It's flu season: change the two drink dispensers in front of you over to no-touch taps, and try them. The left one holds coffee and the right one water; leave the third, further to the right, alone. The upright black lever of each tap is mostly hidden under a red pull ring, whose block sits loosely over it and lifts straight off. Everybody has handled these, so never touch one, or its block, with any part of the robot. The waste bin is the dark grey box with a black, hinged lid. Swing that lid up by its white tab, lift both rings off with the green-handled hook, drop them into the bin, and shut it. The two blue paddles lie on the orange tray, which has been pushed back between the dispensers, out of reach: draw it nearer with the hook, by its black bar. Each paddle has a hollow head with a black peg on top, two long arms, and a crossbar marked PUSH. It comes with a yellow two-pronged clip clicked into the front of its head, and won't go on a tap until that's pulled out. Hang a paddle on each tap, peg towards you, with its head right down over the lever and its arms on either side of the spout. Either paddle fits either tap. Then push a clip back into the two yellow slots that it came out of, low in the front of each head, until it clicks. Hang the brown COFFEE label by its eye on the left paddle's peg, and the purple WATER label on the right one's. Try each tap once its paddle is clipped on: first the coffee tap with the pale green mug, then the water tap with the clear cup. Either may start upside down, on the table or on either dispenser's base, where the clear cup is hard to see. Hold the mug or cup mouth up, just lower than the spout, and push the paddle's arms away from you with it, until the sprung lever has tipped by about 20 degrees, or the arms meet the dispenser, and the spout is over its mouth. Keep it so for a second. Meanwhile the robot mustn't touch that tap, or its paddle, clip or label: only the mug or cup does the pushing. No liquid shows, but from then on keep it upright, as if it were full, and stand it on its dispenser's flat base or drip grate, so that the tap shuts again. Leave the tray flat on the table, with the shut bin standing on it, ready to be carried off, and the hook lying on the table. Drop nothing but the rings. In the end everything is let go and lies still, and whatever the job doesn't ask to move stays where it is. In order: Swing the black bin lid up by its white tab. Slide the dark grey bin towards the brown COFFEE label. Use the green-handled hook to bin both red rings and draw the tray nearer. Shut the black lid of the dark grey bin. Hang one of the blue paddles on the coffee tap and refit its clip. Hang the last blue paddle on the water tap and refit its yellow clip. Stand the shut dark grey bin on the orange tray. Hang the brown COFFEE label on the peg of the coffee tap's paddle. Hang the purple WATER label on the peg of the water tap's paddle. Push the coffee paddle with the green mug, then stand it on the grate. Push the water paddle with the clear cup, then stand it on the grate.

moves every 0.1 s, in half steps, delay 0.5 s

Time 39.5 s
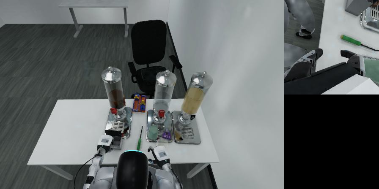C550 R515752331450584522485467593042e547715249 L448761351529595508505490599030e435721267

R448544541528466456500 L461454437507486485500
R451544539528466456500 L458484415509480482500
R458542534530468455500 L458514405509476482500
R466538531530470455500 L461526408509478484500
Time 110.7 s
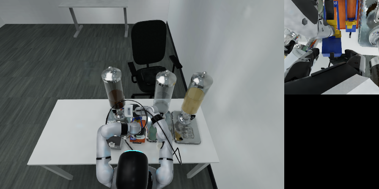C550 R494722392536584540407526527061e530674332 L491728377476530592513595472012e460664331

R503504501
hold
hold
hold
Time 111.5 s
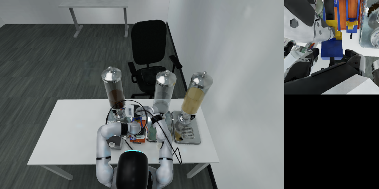C550 R496724393536584540408527527061e530675332 L491728377476530592513595472012e460664331

hold
R498500501498500501460
R500500500498500501460
R501500502500500500460
R501498502502500499460 Le502490496
R501498502502500499460 Le502492496
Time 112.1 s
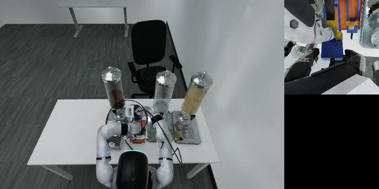C550 R496725393536584540408527527061e530675332 L491728377476530592513595472012e460664331

R500500500500500500460
L498500497
L497500495
L494496487
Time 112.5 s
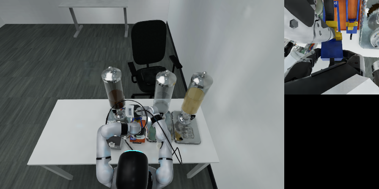C550 R496725393536585539407526527045e529675332 L491728377476530592513595472012e460664331

L492494481e496474488
L487490467e490468482
L484490463
L487492470
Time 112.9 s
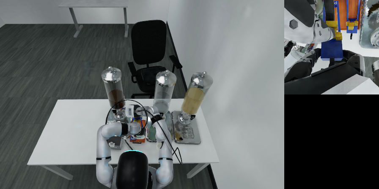C550 R496725393536585540407527527045e529675332 L491728377477530593512595473012e460663331

L487492475
L489492476
L490492478
L491494480
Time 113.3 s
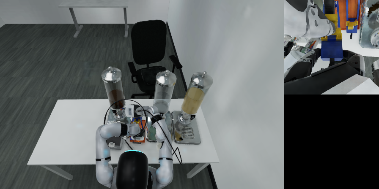C550 R496724393536584540407527527045e529675332 L490727374476530592512595472012e459660329

L490496482
L489498481
L489500481
L490500482
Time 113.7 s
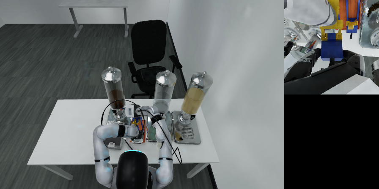C550 R496724393536584540407527527045e529675332 L488725369477530593513595473012e457658328

L494502487
L496504491
L495504493
L495504496
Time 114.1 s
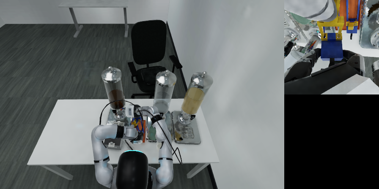C550 R496725393536585540407527527045e529675332 L487724367477529593513596473012e455656327

L495504496
L495504496
L496504498
L496504498
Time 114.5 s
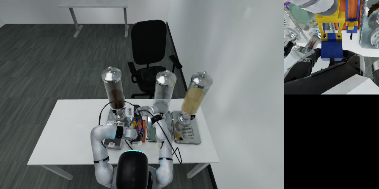C550 R496725393536585540407527527045e529675332 L487723366477529593513596473012e455656326

L497504499
hold
hold
hold
R497488507506500501490 L496502501502498499493
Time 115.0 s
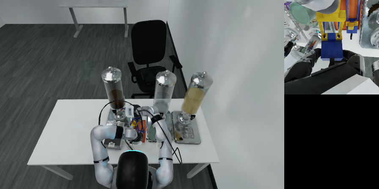C550 R496725393536585540407527527045e529675332 L486723365477529593513595473012e455656326

R493476515511498502490 L493502500504498499493
R486448529522494504490 L484506499507498500493
R482428541532492507490 L477510499510496500493
R469408543540482509490 L471512500514494500493
R458400538544474511490 L468514500517494500493
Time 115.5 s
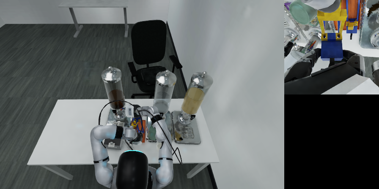C550 R496725393536585540407527527045e529675332 L486724365476530593513595473012e454656326

R432418511540466509490 L467514501517496500493
R413442483535464508490 L464514501517496500493
R398466461527468508490 L464512501518494502493
R389478452521472510490 L464514501518494502493
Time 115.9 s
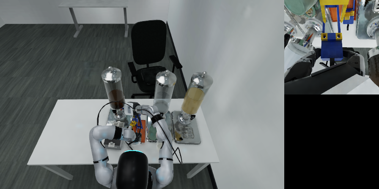C550 R493717397531581550406520526045e530673331 L483724366474525593514597478012e453657326

R387488456518478512490 L464514501518494502493
R384492456516482513490 L461514500520494501493
R401498469515492514490 L466512499517496500493
R420500482515498514490 L470510499517496500493
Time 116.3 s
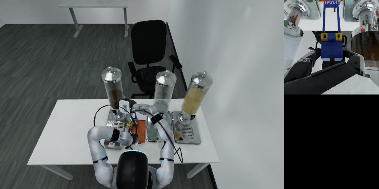C550 R484706399518570569402512514045e532671331 L478726367472516595514598488012e450659327

R446496499512504514490 L481506501513498501493
R463494506511506512490 L488504501510500500493
R481490508507504507490 L497502499e492516503
R493490507506502505490
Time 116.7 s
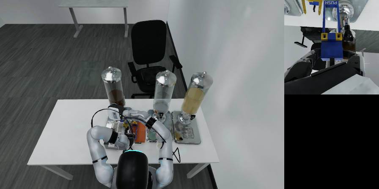C550 R462707390503564577400507498045e529675332 L471729367467504594514599501012e447663329

R501488509 L504500499
R499488506 L506496501
R500488507 L504498499
R499488506
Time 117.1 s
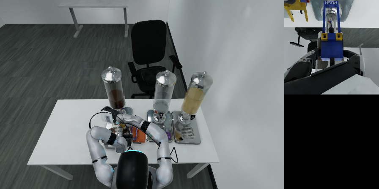C550 R452709388500561579400501499045e525679332 L467730367464497593514599509012e445666329

R499490503
R498492501
R498494501
hold
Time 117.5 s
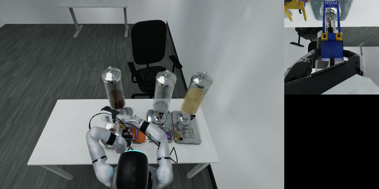C550 R452709388500560580400500500045e524679332 L467730367465496593514599509012e445668330

hold
hold
hold
R504500512498504501490
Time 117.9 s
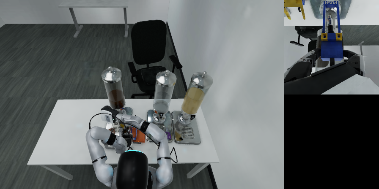C550 R452708389500559581400499500045e524679332 L467730367465496594514599509012e445668330

R505498525495508503490
R507498532497506502490
R507498532
R504498527
R503502522
R505506521
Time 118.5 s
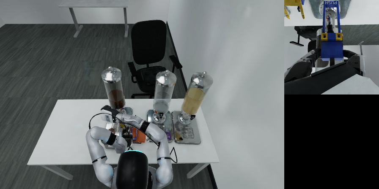C550 R452708390500559581400498501045e524679332 L467730367465496594514599509012e445668330

R505506521
R503516515
R505522514
R505530511
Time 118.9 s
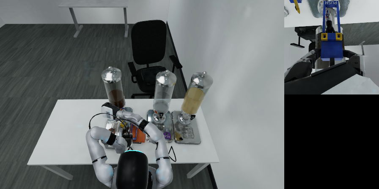C550 R452707395499560580400496502045e520679332 L467730367465496594514599509012e445668330

R503542508
R503542505
R499540503
R498532501
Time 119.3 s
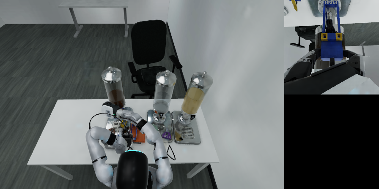C550 R452709397500560580400497502045e517679331 L467730367465496594514599509012e445668330

R499522503
R497520499
R499522498
R497522499
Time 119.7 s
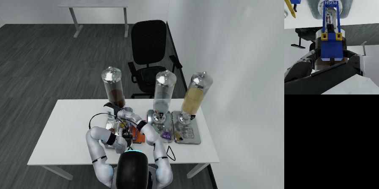C550 R453714399501560580400497504045e516682331 L467730367465496594514599509012e445668330

R497522499
R500522500
R499516498
R499510498
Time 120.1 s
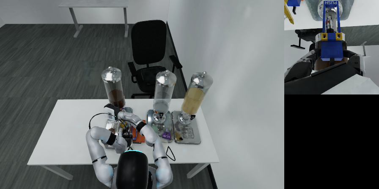C550 R453717399501560580400497504045e516684331 L467730367465496594514599509012e445668330

R498506497
R498506497
R498506497
R499506498
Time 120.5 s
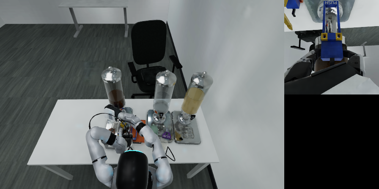C550 R453720400501560580400496504045e515686331 L467730367465496594514599509012e445668330

R499504498
hold
hold
hold
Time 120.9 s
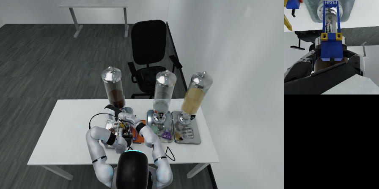C550 R453721400501560580400496504045e515686330 L467730367465496594514599509012e445668330

hold
R499498498500500500532 L498500501
R499500498500500500532 L496502501501498502494
R500498500500500500526 L492502503
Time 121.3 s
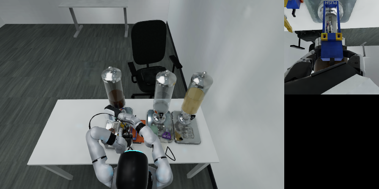C550 R453721400501560580400498503045e514686330 L467730367465496594514599509012e445668330

R504500502499502498507 L489504502501496504494
R504502502 L485504503501494504494
R503504501 L483506504501492504494
R503500498 L481506504501492504494
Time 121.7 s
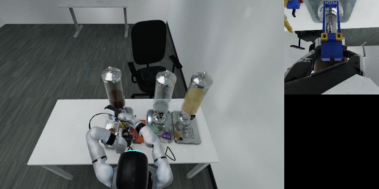C550 R452721399501560580400498503053e514686330 L467730368465496594514598510012e445668330

R502496492 L481506504499492506494
R499486481 L481506504501492504494
R494478467 L481506504502492506494
R494470456 L481506504502492506494
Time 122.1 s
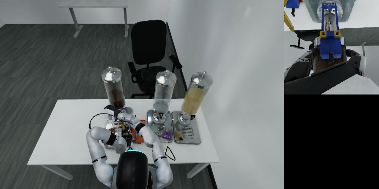C550 R452721399501560580400498503064e514686330 L467730368465495593513599510012e445668330

R490464446 L481504504500494507494
R496460459499512523500 L478504503501492504494
R505458475497524541500 L478506503501492504494
R519456489491538557500 L479506505501492504494
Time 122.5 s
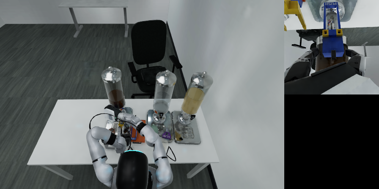C550 R454719399503559580400500504064e517685331 L464731369461493592510599512012e445669330

R530454498487544562500 L479504505501492504494
R546464500479548561500 L481504504502492506494
R557474502475550559500 L481504504502492506494
R571494507469550553500 L480506502502492506494
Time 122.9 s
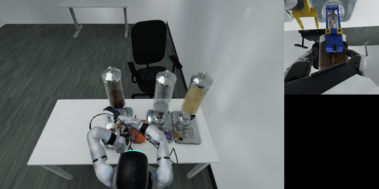C550 R454716392504560580400495509064e525685332 L461731369458491590508599513012e445670331

R576510511466550553500 L479504505501492504494
R582530521465550551500 L481504504501492504494
R583546525465550551500 L481504504501492504494
R581560529466550550500 L480506502499492506494
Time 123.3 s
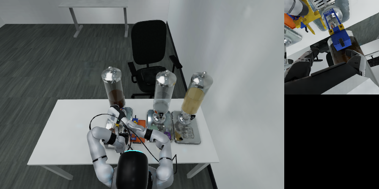C550 R460714391504569573410471533064e531694332 L459732370455490589506599514012e445670331

R578570531468552549500 L481506504500492507494
R565576528470554548500e476556465 L481504504502492506494
R554578521470556545500 L478504503502492506494e496512501
R538562513479548536500 L480504502501494504494
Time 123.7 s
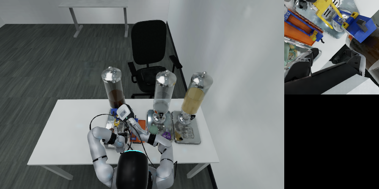C550 R475721392502586551440460569064e536704328 L456732371452487587502599516012e445671331

R533546509487542526500 L483502504501494504494
R518528502493530517500 L492498506
R506520498495520513500 L493498505
R502506499500510507500 L497498502
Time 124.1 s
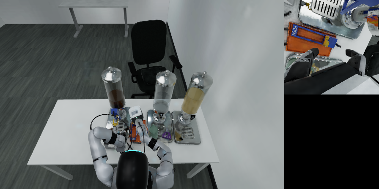C550 R487737395489595530477468592064e535713323 L453733371449485585499599516012e446673332

L497498502
R493492500 L497498502
R490490500506496498500
R489490498506496498500
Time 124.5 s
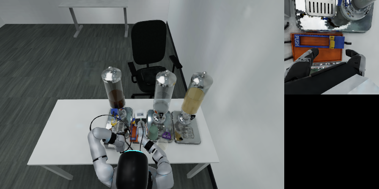C550 R492747396480595522505478597064e529718319 L451734372447484584497599517012e445674332

R489490498506496498500
R494492499505498497500
R496494501
hold
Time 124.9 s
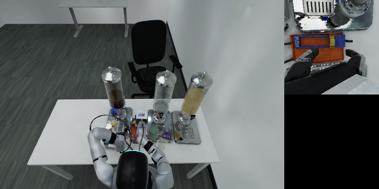C550 R493748396478595522510480597064e528718319 L451734372447484583497599517012e445674332

hold
hold
L498502508504498499494
L499506516509498499494
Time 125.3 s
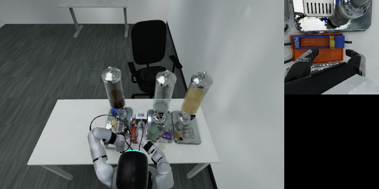C550 R492747396478595523509478597064e528718319 L451734372447484583497599517012e445674332

L498508521511498498494
L499508523511500498494
L504504519508500497494
L507506514
L508506509
